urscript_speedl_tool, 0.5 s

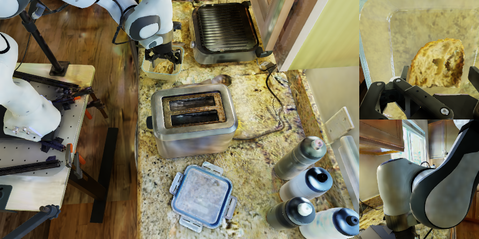R -70 857 694, 0 100 -6, 99 -1 -16, 88. Camera 883, -1 89 46, 100 1 0

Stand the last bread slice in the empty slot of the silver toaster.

speedl(in_tool([-0.012, -0.004, 0.007, 0.00, 0.00, 0.00]), a=5)
rq_move(0)
